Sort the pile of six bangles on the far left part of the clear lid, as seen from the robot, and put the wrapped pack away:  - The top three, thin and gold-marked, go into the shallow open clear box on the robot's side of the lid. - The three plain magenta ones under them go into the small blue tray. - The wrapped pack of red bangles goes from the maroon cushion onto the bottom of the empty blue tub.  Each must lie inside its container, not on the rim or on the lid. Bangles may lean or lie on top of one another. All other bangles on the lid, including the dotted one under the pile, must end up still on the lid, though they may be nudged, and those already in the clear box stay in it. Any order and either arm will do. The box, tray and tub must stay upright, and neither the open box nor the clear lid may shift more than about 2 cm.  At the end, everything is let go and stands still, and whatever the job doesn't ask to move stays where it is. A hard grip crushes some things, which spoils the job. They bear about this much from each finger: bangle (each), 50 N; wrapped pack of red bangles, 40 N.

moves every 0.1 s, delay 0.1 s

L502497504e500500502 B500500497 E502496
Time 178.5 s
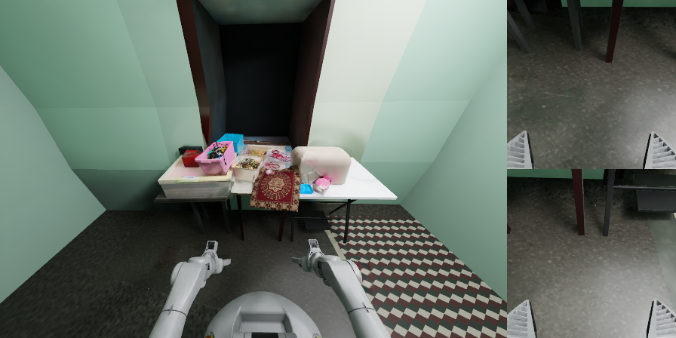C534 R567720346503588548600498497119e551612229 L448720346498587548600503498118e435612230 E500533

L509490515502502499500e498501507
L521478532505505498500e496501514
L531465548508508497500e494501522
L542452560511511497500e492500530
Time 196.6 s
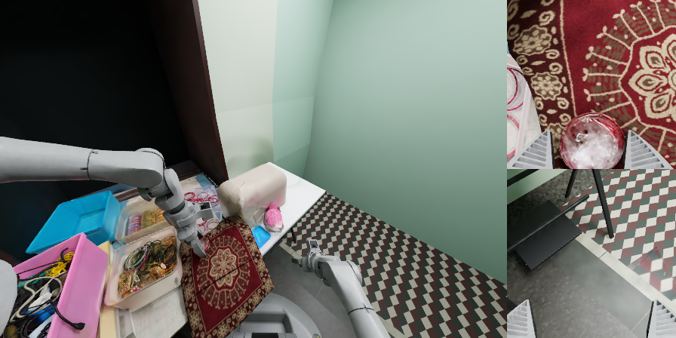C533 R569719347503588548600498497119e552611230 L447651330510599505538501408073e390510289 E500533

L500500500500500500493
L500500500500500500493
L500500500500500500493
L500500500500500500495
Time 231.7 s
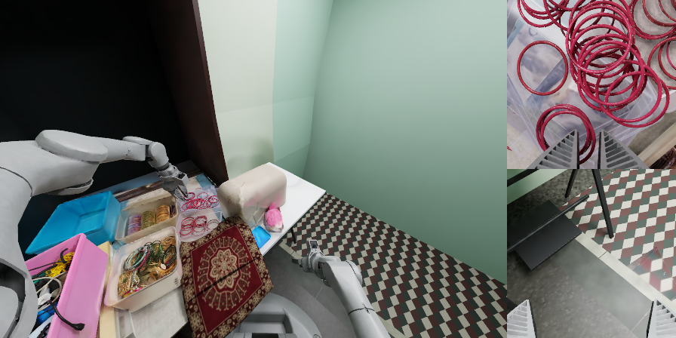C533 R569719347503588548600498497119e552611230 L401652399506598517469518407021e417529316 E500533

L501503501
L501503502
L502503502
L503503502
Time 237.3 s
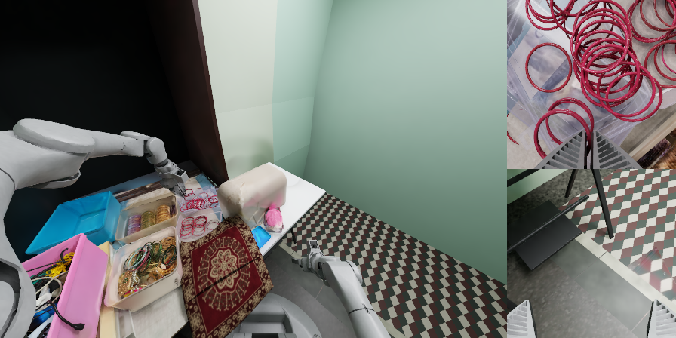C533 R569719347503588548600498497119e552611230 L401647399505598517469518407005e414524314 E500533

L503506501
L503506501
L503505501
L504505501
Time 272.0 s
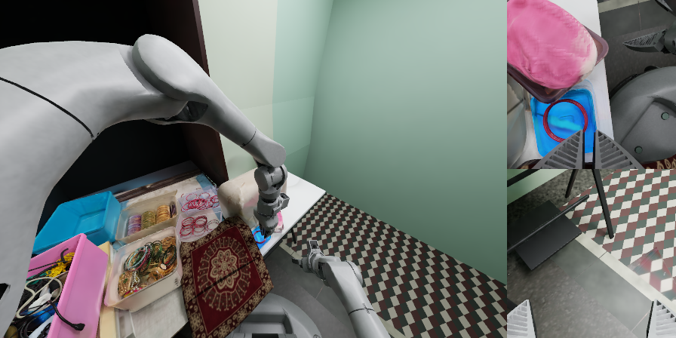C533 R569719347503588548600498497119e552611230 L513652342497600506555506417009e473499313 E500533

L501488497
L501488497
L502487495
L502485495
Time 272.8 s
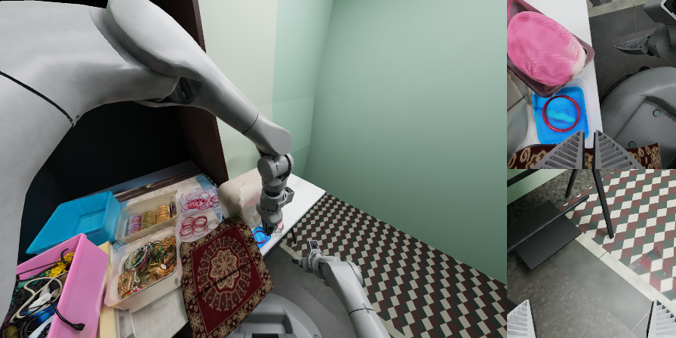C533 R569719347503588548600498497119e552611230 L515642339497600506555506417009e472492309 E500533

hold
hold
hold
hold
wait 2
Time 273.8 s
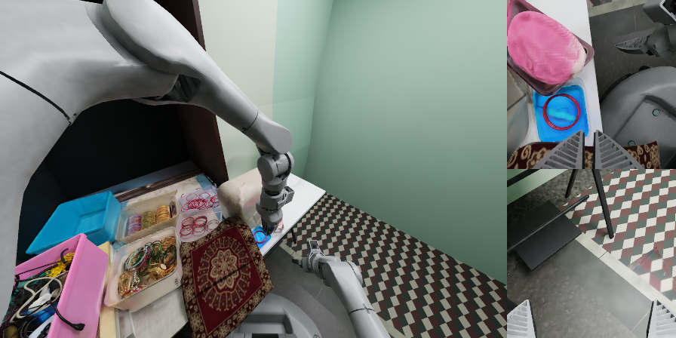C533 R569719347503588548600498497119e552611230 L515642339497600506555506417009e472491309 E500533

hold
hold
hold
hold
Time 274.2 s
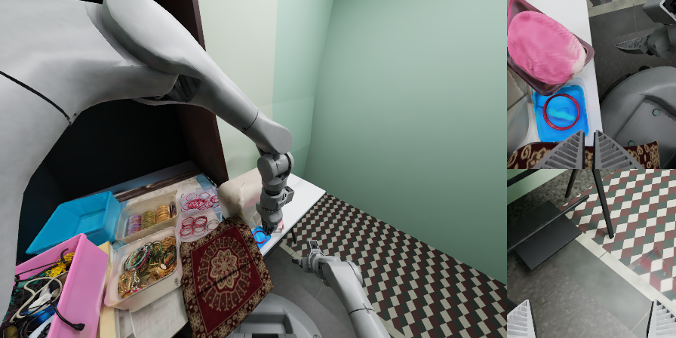C533 R569719347503588548600498497119e552611230 L515642339497600506555506417009e472491309 E500533

hold
hold
hold
hold
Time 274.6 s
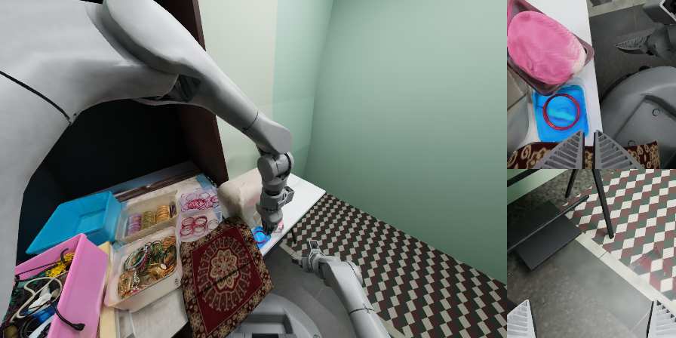C533 R569719347503588548600498497119e552611230 L515642339497600506555506417009e472491309 E500533

done
